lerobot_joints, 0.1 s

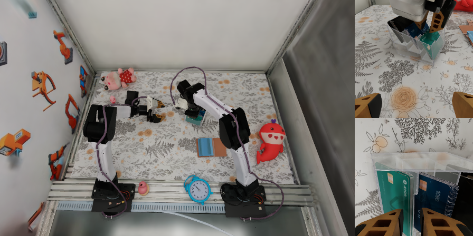R joints 33 129 110 -67 10 -38, 401 -84 65, 16 -10 -98, 92 -34 19, 16. L joints -9 123 68 2 69 51, 411 89 64, 9 -96 -27, -99 -10 1, 66. Camera -118 -12 946, 48 2 -87, 2 -100 -1
{"right_j1.pos": 32.9, "right_j2.pos": 128.7, "right_j3.pos": 110.4, "right_j4.pos": -66.8, "right_j5.pos": 10.4, "right_j6.pos": -38.1, "right_grip.pos": 17, "left_j1.pos": -8.8, "left_j2.pos": 123.1, "left_j3.pos": 67.9, "left_j4.pos": 2.2, "left_j5.pos": 69.0, "left_j6.pos": 50.8, "left_grip.pos": 71}

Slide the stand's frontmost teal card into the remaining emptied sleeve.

{"right_j1.pos": 33.2, "right_j2.pos": 128.6, "right_j3.pos": 110.3, "right_j4.pos": -67.1, "right_j5.pos": 10.5, "right_j6.pos": -37.5, "right_grip.pos": 16, "left_j1.pos": -8.8, "left_j2.pos": 123.1, "left_j3.pos": 67.9, "left_j4.pos": 2.2, "left_j5.pos": 69.0, "left_j6.pos": 50.8, "left_grip.pos": 71}
